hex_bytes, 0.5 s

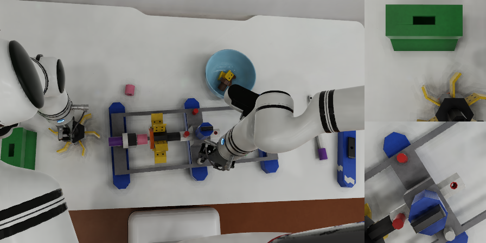R 203 769 89, -5 99 -10, 93 1 -38, 29. L -141 780 166, -2 100 0, -4 0 100, 36. Camera 892, 16 96 23, 99 -17 0

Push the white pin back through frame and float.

7C77627DD7FB7AC8627E3800800800800800800609
